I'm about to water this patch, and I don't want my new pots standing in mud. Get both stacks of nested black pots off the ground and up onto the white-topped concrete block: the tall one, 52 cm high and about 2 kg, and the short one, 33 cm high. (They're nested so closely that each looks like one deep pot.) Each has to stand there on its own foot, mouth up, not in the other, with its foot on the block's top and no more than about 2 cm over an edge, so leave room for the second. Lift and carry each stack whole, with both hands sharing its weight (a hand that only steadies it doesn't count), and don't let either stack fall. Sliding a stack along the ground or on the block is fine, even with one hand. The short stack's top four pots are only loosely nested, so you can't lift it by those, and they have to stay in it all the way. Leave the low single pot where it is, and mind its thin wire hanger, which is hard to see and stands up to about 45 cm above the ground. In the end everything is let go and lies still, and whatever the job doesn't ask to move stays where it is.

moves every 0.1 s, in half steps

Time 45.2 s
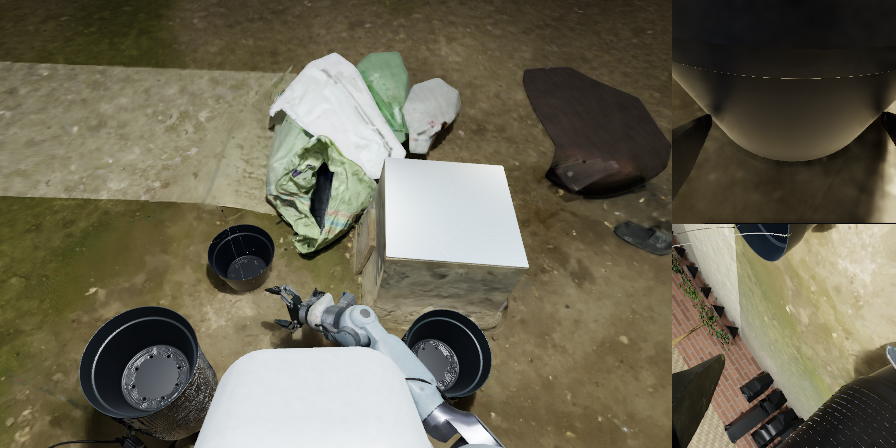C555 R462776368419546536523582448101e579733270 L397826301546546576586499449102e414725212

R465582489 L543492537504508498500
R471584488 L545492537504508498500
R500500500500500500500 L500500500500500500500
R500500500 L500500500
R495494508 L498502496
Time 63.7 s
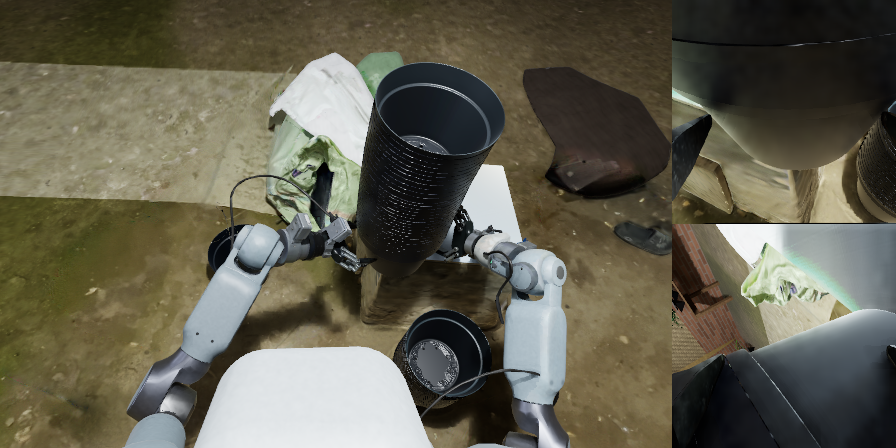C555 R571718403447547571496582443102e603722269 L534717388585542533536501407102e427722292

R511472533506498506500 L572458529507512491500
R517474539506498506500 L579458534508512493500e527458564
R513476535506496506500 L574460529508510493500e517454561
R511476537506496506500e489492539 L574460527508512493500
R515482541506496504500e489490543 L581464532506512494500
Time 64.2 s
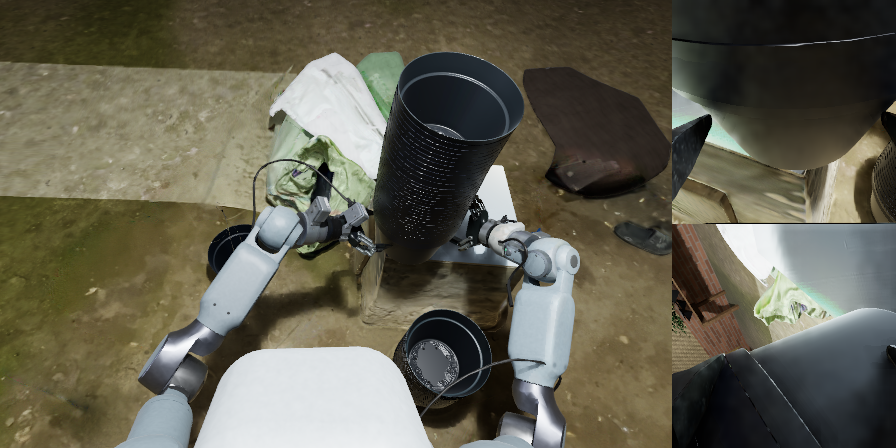C555 R583718412450546573494582444102e602720277 L545717399586542530532501405102e432714303

R513480537506498506500 L578460526505510492500
R513480539506498506500 L580458526507510491500e536454549
R517480545508496505500 L584458530507512491500e538442555
R511478539506496506500 L578456524508510493500
R511482539506498504500 L582456524505510492500
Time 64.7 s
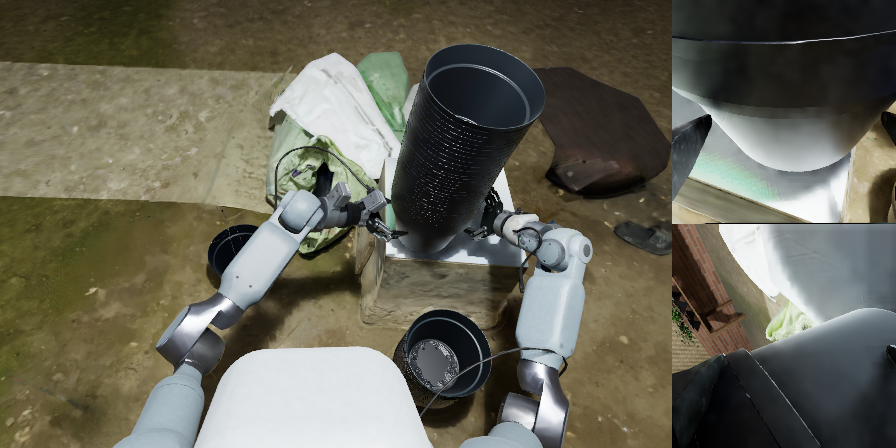C555 R595720421452546575491583444102e603715285 L556719409587541527529502404102e441704314

R515482545506498504500 L588458528505512492500
R500480532506496504500 L573454513505510492500e539448537
R492484527506494504500 L565456505507508491500e526454530
R488492529508494503500 L565466505507510491500
R486490523506494504500 L562462499507510491500
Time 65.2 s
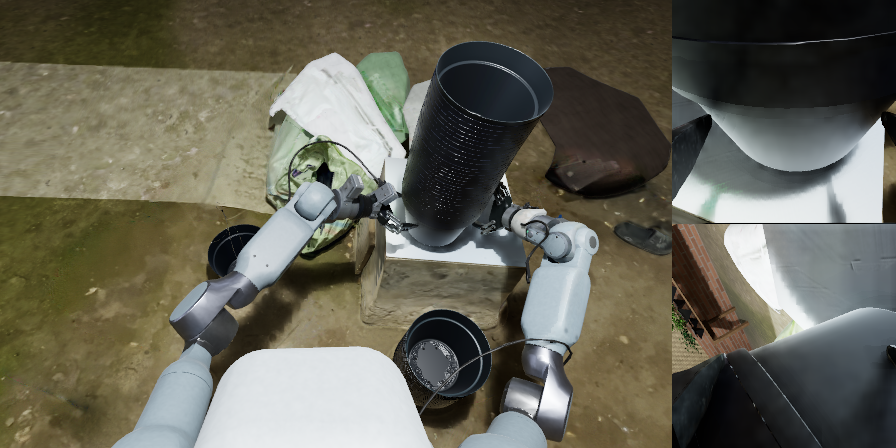C555 R602722428453546576491583445102e604711290 L563721416588541526528502404102e447695321

R477496512506494504500 L553466490507508491500
R471498508506494504500 L549470484505508492500
R470500506506494504500 L549470482505508492500
R466496507504494504500 L545464483505508492500
R466492505504494504500 L545460483505508492500
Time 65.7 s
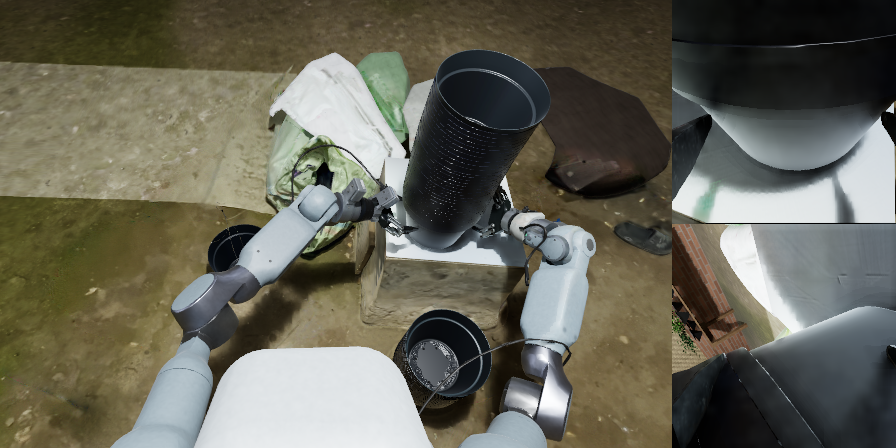C555 R603727428454546576490582444102e604711291 L565726417587541525527502404102e448690323

R466492503504494504500e504498498 L545460483505506492500
R466496503504492502500e506498496 L543464483504506494500
R464500501502492502500 L541468481504506494500
R464504499500492502500 L537472479504506494500
R466504499500492500500 L535474479504506494500
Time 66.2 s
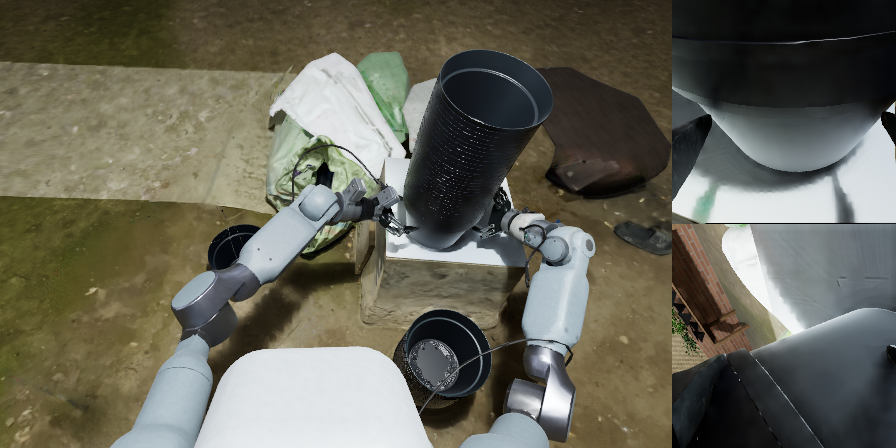C555 R604728429454546576489582444102e605710290 L565726417587542525527502404102e448689324

R464504499502492500500 L535474479504506494500
R466502499502492500500 L535472479504506494500e504490506
R466502497500492500500 L535472479504506494500e506488506
R466502497500492500500 L532474478504508496500
R466502497500492500500 L533472480504508496500
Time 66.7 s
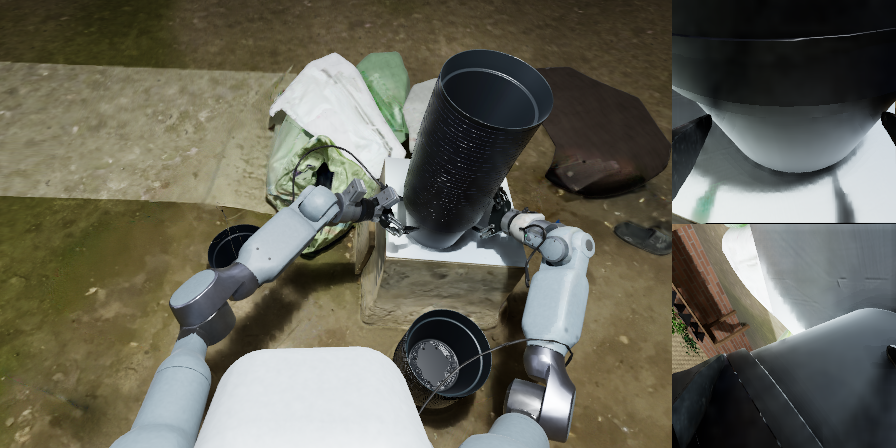C555 R604728429454546576489582444102e605710290 L565726417588541526527502404102e447688324

R466502499502492500500 L533472480504506496500
R466502499502492500500 L533472480502506496500
R466502499500492500500 L532472478502508494500
R466502497500492500500 L533472480502508494500
R466502497500492500500 L533472480504506494500
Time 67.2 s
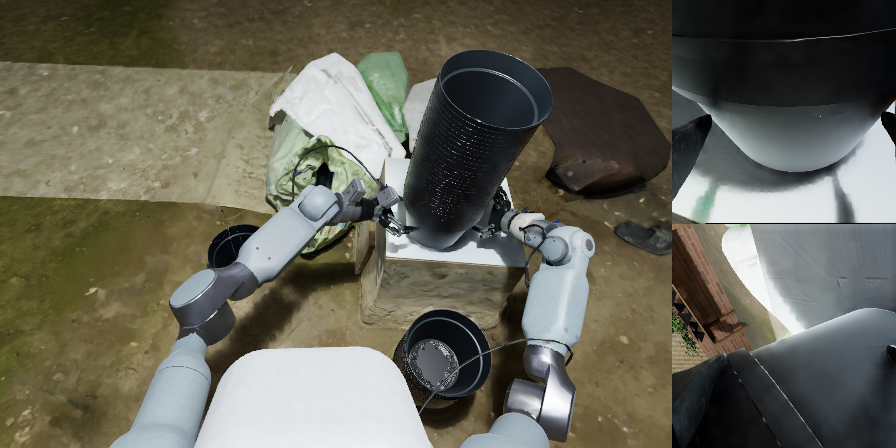C555 R604728429454546576489582444102e605710290 L565726417588541525527502404102e447688324

R466502499502492500500 L535472479504506496500
R466502499502492500500 L534472477502508496500
R466502499500492500500 L533472480502508496500
R466502499500492500500 L533472480504506494500
R466502497500492500500 L535472479504506494500
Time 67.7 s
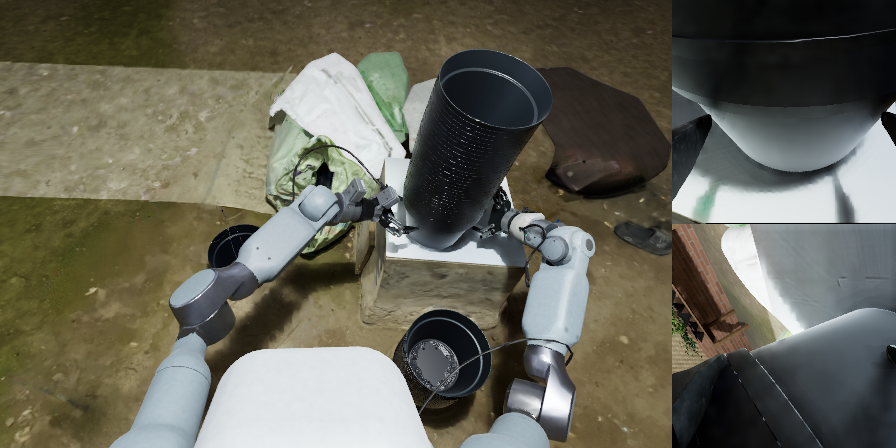C555 R604728429454546576489582444102e605710290 L565726417587541526527502404102e447688324

R466504497502492502500 L534472477504508494500
R466504499502492502500 L535472479502508494500
R466502499500492500500 L535472479502506494500
R466502499500492500500 L535472479502506496500
R466502499500492500500 L534472477504506496500
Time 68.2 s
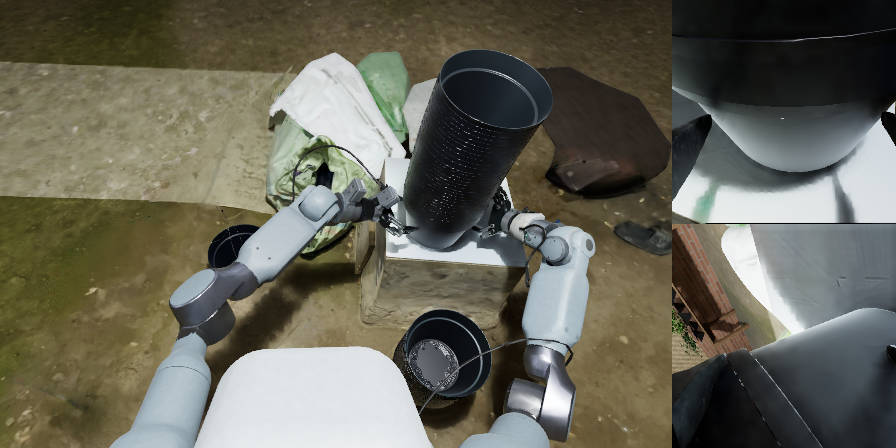C555 R604728429454546576489582444102e605710290 L565726417587541526527502404102e447688324

R466502499502492500500 L533472480504508494500
R466502497502492500500 L535472479504508494500
R466502497500492500500 L535472479502506494500
R466502497500492500500 L535472479502506496500
R466502499500492500500 L534472477502506496500
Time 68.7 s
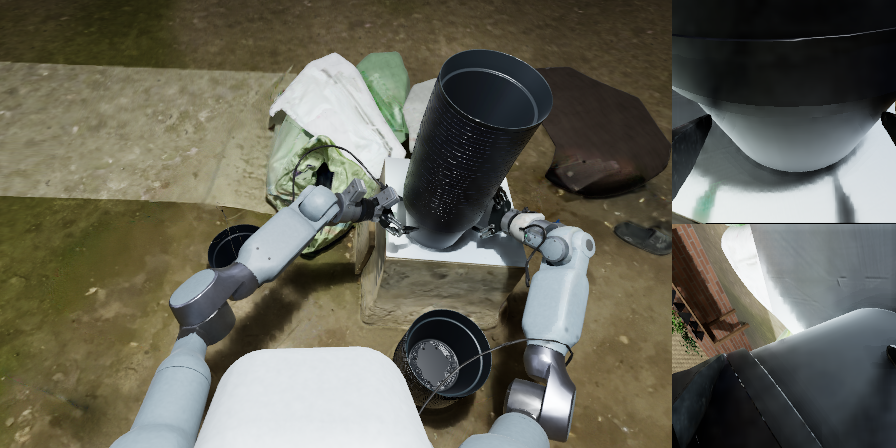C555 R604728429454546576489582444102e605710290 L565726417587542526527502404102e447688324

R466502499500492500500 L535472479504508494500
R466502499502492500500 L535472479504508494500
R466502499502492500500 L535472479504506494500
R466502499502492500500 L535472479502506494500
R466502499500492500500 L534472477502508494500
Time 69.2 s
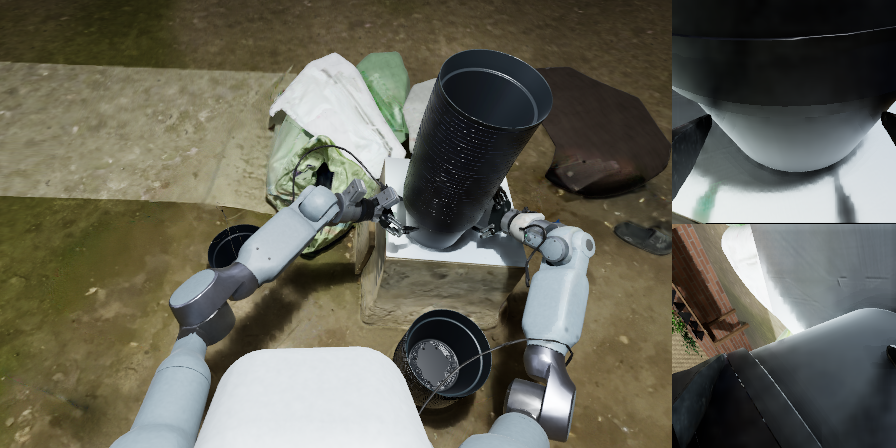C555 R604728429454546576490582444102e605710290 L565726417587541526527502404102e447688324

R466502499500492500500 L534472477502508494500
R466502499500492500500 L535472479504506496500
R468504498500494502500 L535472479504506496500
R468504498502494502500 L534472477504508494500
R466502499502492500500 L534472477502508494500
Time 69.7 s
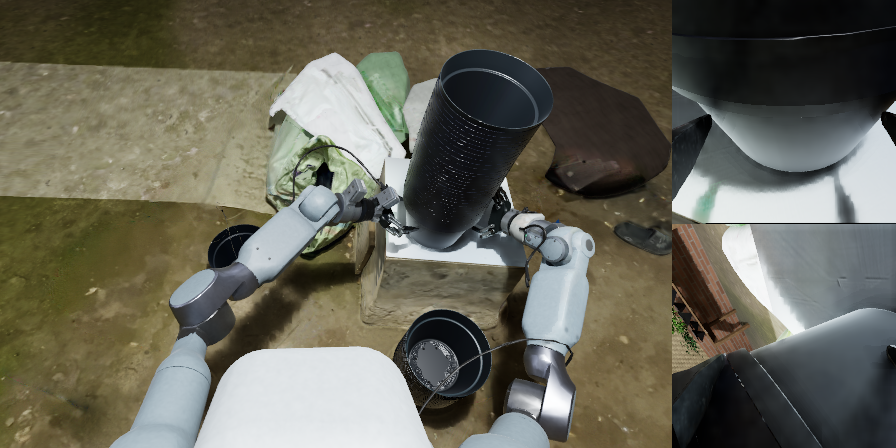C555 R604728429454545576489582444102e605710290 L565726417587541526527502404102e447688324

R466502497500492500500 L533472480502506494500
R466502497500492500500 L533472480502506494500
R466502497500492500500 L535472479502508494500
R466502499502492500500 L535472479504508494500
R466502499502492500500 L535472479504506496500
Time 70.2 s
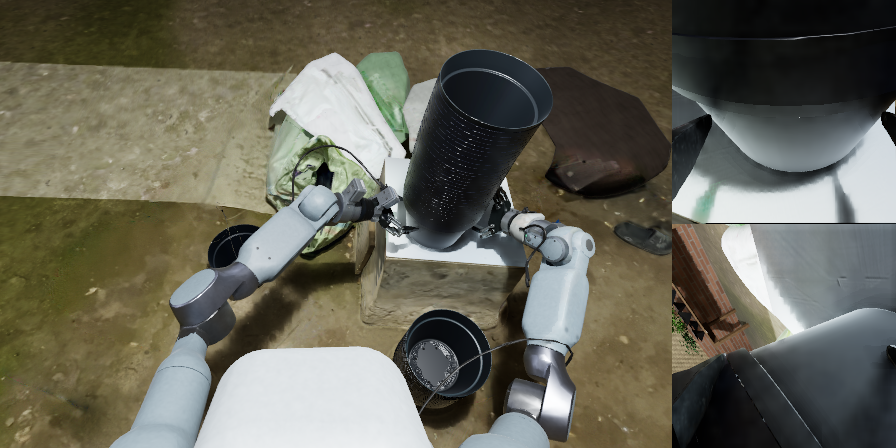C555 R604728429453545576489582444102e605710290 L565726417588541525527502404102e447688324

R466502499500492500500 L535472479504506496500
R472502498500494500500 L529476480502506496500
R478504498 L523482484502506496500
R486504499500498500500 L515488485500504496500
R494506500 L505492488
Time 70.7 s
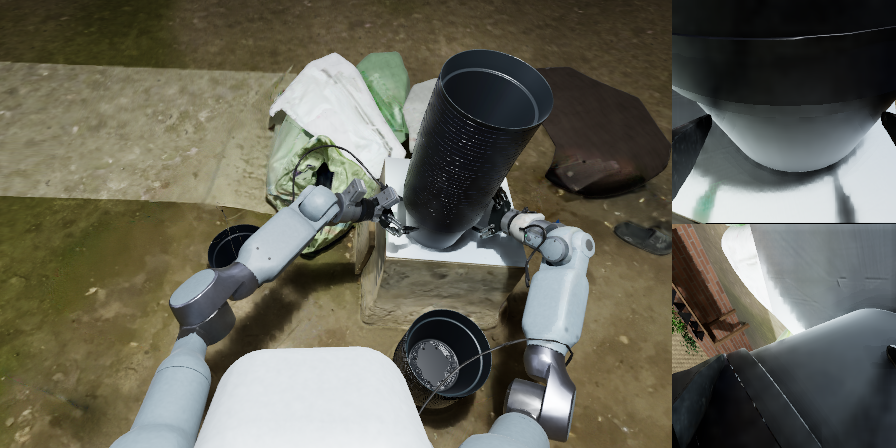C555 R604728429454545576489582444102e605710290 L565726417588541525527502404102e446688324

R506504504500500500500 L495496488500502498500
R517502507 L485500493
R533500508500502500500 L471500494e466494501
R547498507 L459500493e454496497
R552500468505502492500e533496463 L463498493
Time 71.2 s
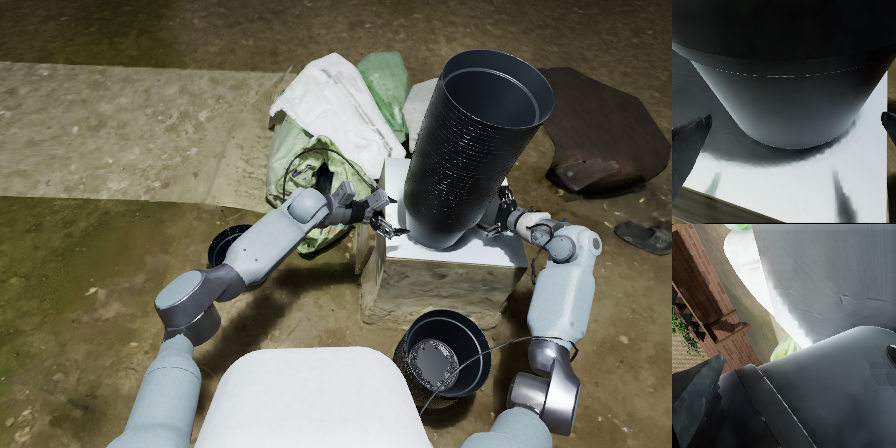C555 R608728430453545576489582445102e606707292 L559727415588541525527501404102e440688323

R551502434511500485500e546512418 L479490490
R540510397516496471500 L481488487
R525506384523494462500 L471488490
R487506381528494450500 L467486490
R455506385532496441500e522508312 L469486488
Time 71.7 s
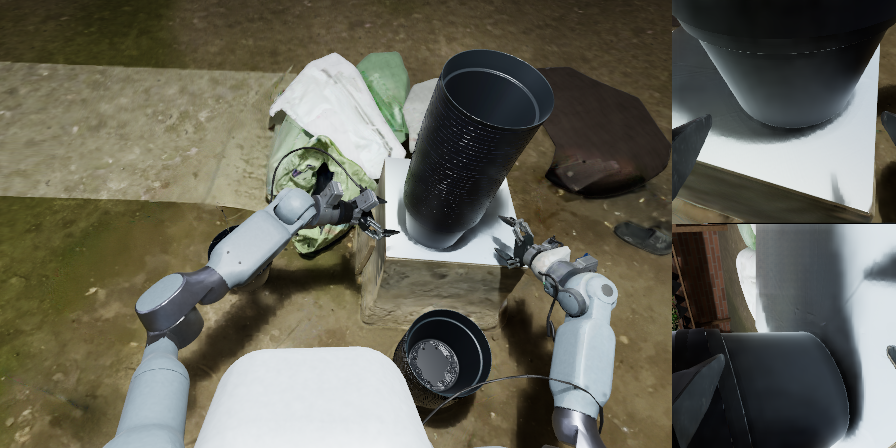C555 R619731408466543583514590459102e614714262 L552725413588541525526501404102e432689322

R418504394531496435500e517490318 L473486488
R402510399527496432500 L475486490
R387506414523498432500 L475486490
R392508426521502430500e477492403 L473486488
R389508464515506429500e487500465 L471486488
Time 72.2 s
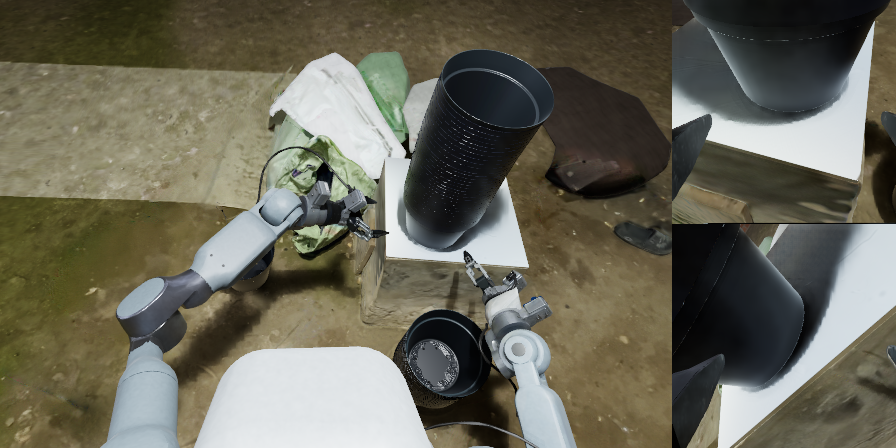C555 R599735385498536593572565477102e611715228 L544723411588541525527502404102e423689319

R389520494507512429500 L473486490
R395518540501520434500 L473486490
R401522572497524436500 L473488490
R414520583492524444500 L477490490
R427528576486522453500 L481490491
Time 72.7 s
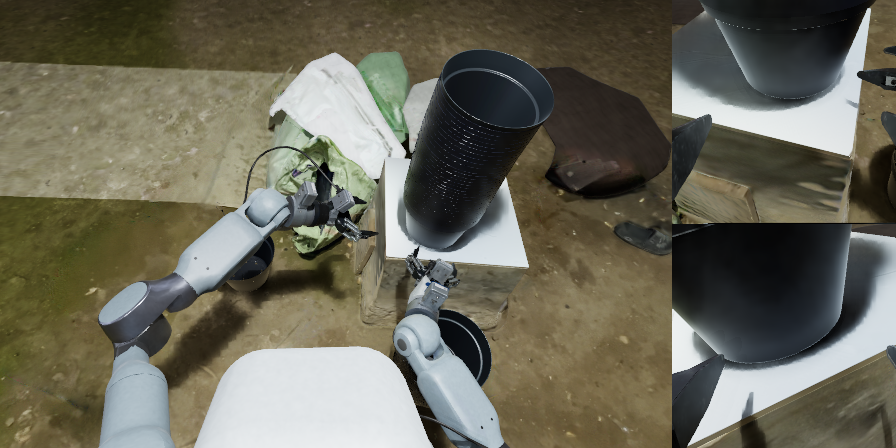C555 R579740396537529589590513458102e597728251 L537721409588541525526502404102e417689317

R454518556489516467500 L487490493
R471516536490510479500 L492492497
R493510517495506490500 L498494496
R496504506 L500494498
L500494500
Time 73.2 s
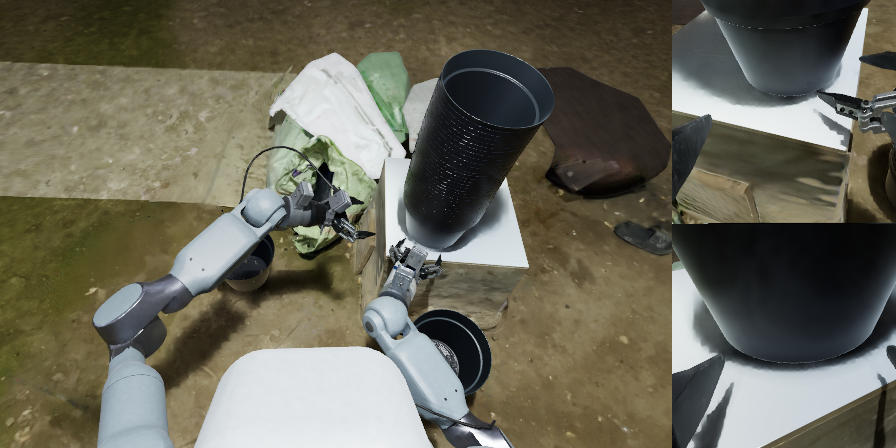C555 R573742403546527585588500453102e587732264 L535721408588541525526502404102e415688316

L500494500
L500496500
L500496500
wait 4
R502500502
R504500506
R509498515500496500500
R512496523
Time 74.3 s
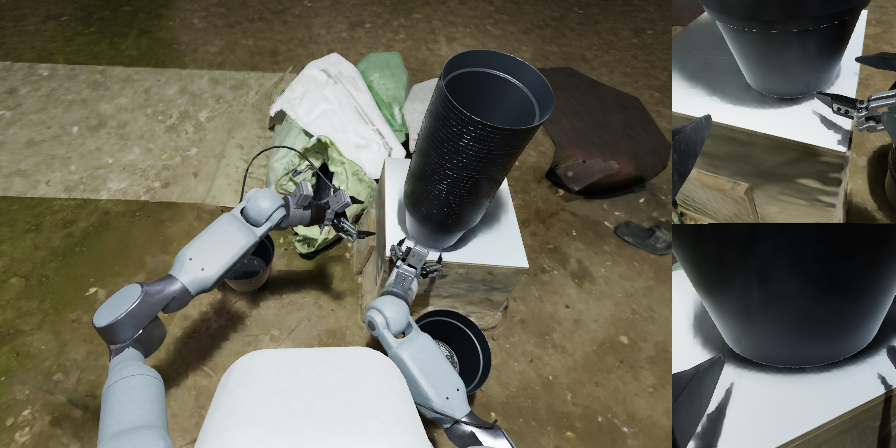C555 R574742405545527585589500454102e588731265 L535720408588540525526502403102e415688316

R514496521500496498500
R509500517
R509500513
R507498514
R507496512
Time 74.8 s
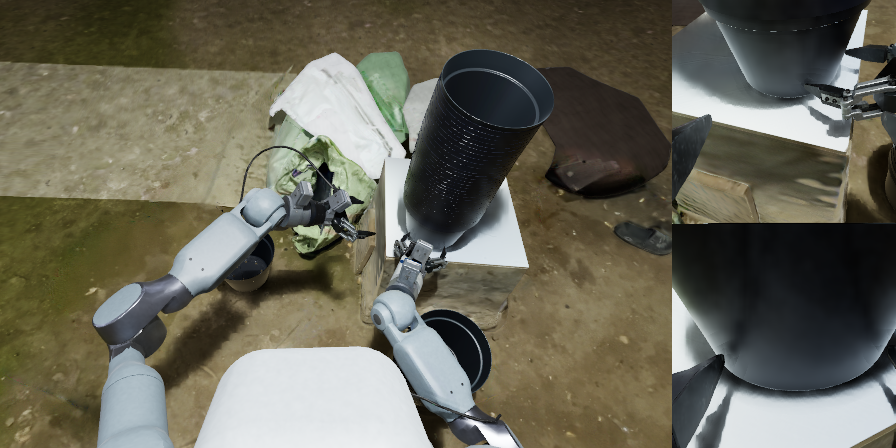C555 R577742408544527586589499455102e590730267 L535720408588540525526502403102e415688316

R511494509502500500500
R513494513
R517494517
R522494522
R524492522
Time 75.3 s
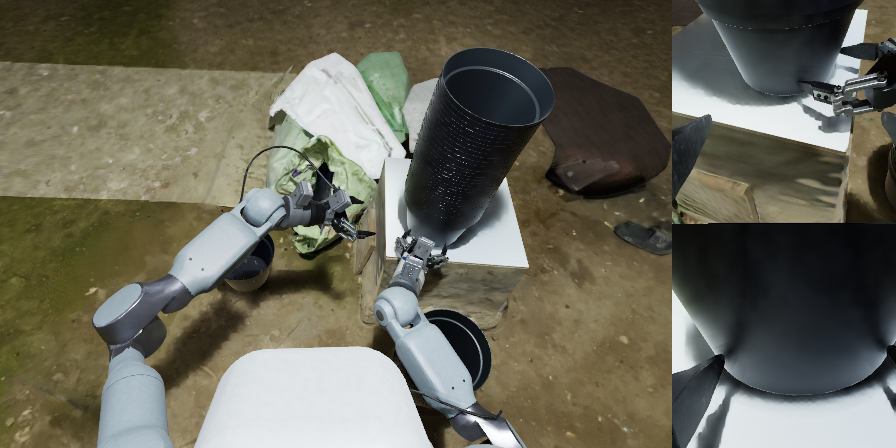C555 R577742411543527586590500456102e590729268 L535720408588540525526502403102e415688316

R526492524
R531492534e496496520
R528492526
R540490547e494494529
R539488541e494496527
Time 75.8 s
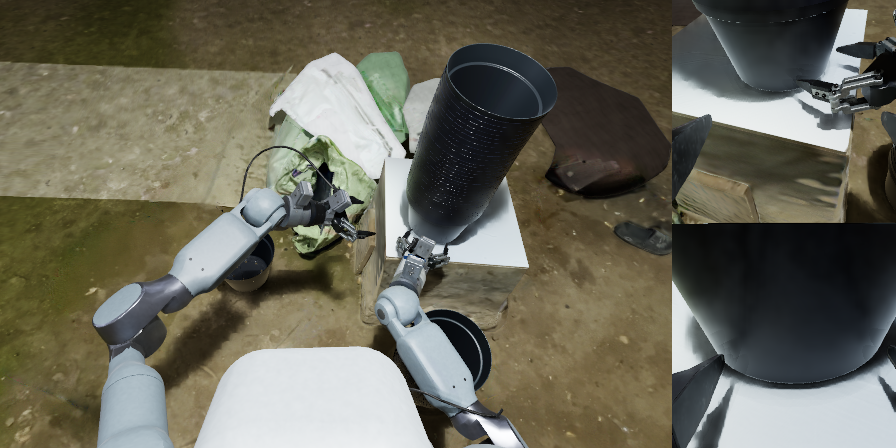C555 R579742411543527586590499456102e591729268 L535720408588540525526502403102e415688316

R545488559e491494537
R548486547502506498500
R536490527502506498500
R526498520
R521498518
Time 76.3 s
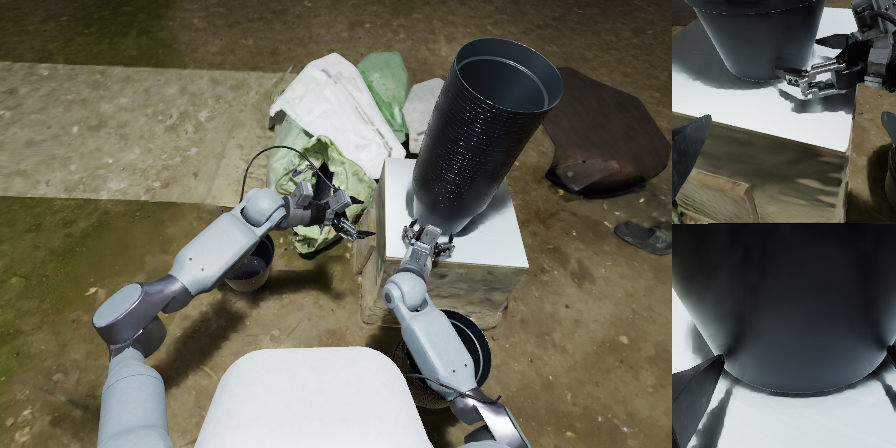C555 R584743421543527586590499456102e589728274 L535720408588540525526502403102e415688316

R526490522
R528486524
R526488522
R528486526
R526486522
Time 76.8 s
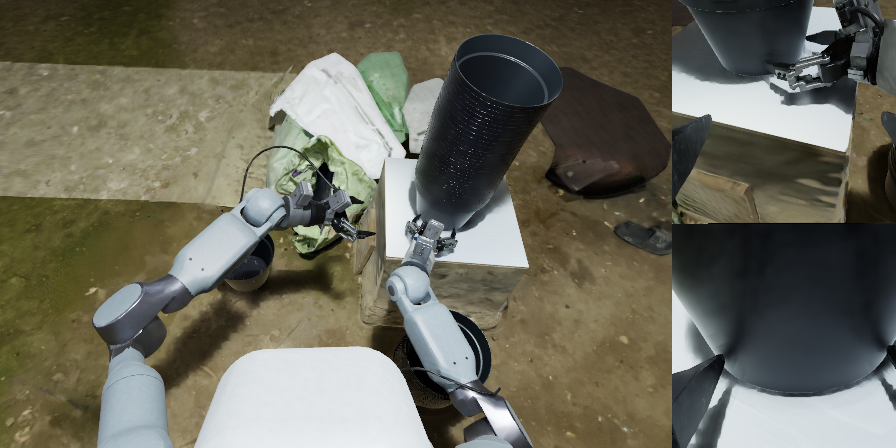C555 R587743426543527586590499456102e589727278 L535720408588540525526502403102e415688316

R526486520
R524486520
R526486522
R526484520e499496514
R524486520
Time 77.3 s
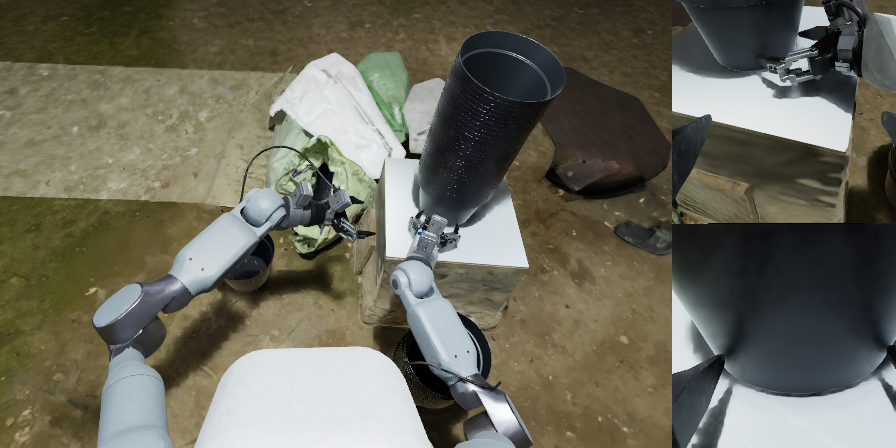C555 R589743429543527586590499456102e589726280 L535720408588540525526502403102e415688316

R521488516
R522488520
R528486530e499492520
R528486530
R524486522
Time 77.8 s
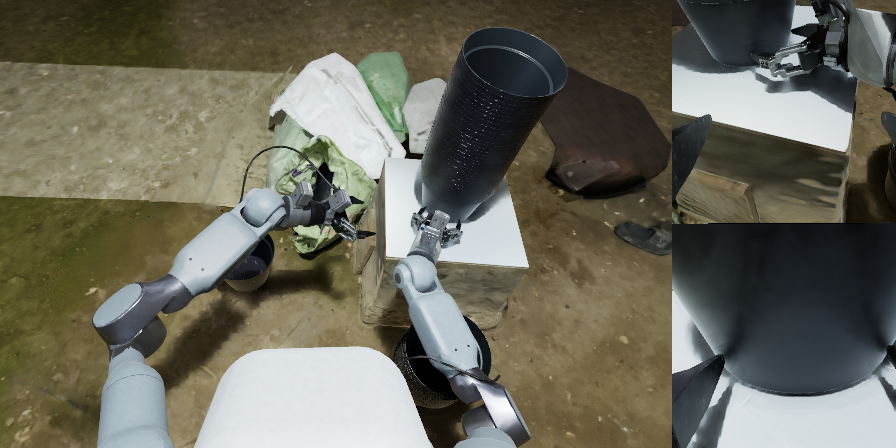C555 R592743433543527586590499456102e588725283 L535720408588540525526502403102e415688316

R524486522
R524488522
R524488524
R524488524
R528486530e496490522
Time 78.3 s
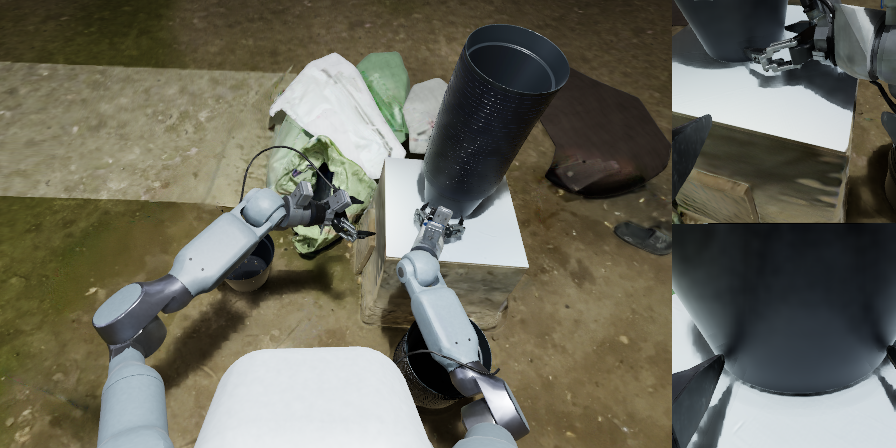C555 R594743437543527586590499456102e588724286 L535720408588540525526502403102e415688316

R530486532
R524490524
R524490524
R522490522
R526490528e498488522
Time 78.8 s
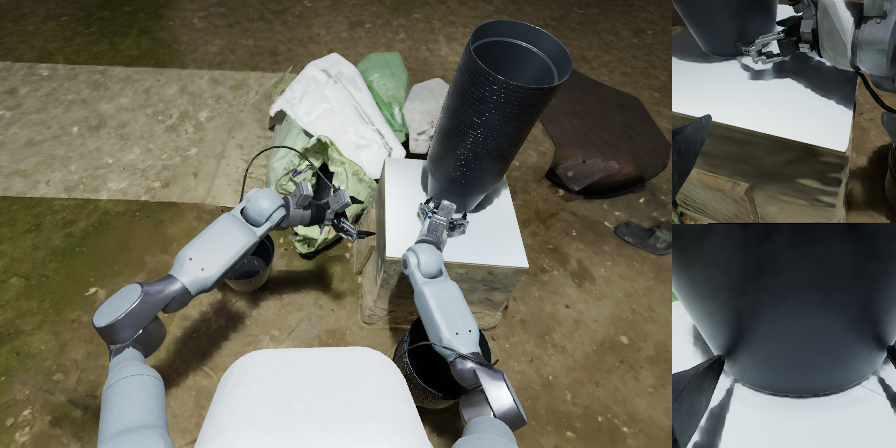C555 R598743443543527586590499455102e587722290 L535720408588540525526502403102e415688316

R528490530
R524492524
R524492524
R522492524
R522492522
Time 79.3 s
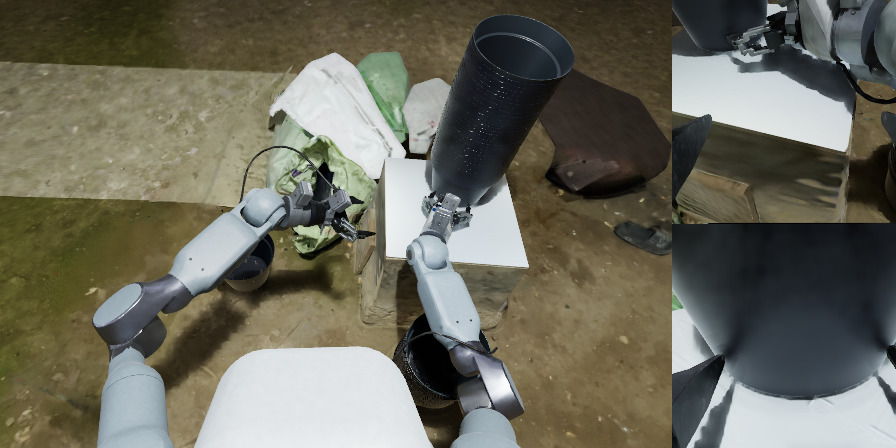C555 R601743449543527586589499455102e586719295 L535720408588540525526502403102e415688316

R517492513
R513492509
R513492511
R515492513
R517492513
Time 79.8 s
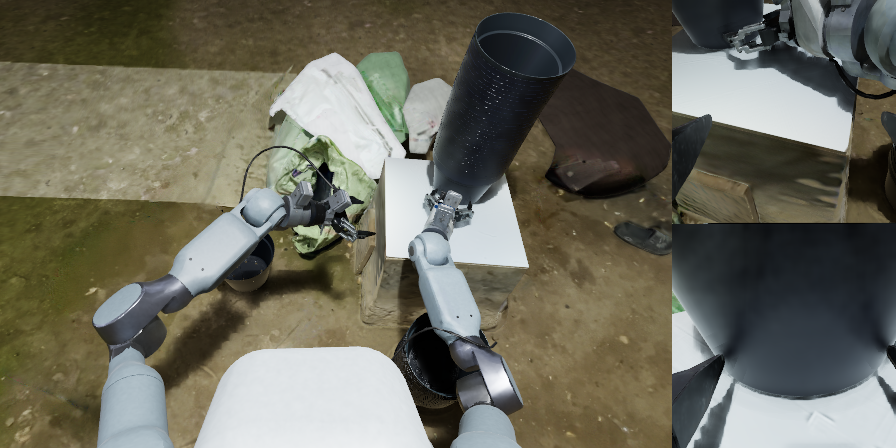C555 R603743451543527586589499455102e585718297 L535720408588540525526502403102e415688316

R517490515
R513490511
R511490507
R508490503
R506490502
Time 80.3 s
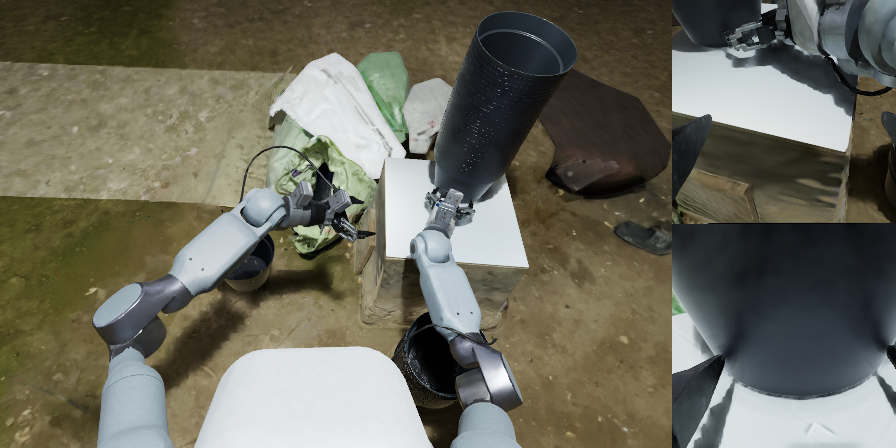C555 R604743452543527586589499455102e586717297 L535720408588540525526502403102e415689316

R500500500500500500500
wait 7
R501496486 L501506492
R500494470500498500500 L501514482
R501492438498492502500 L503534462498502502500
R497490412496486502500 L504548446
R500484388494476502485 L505562429498504504500
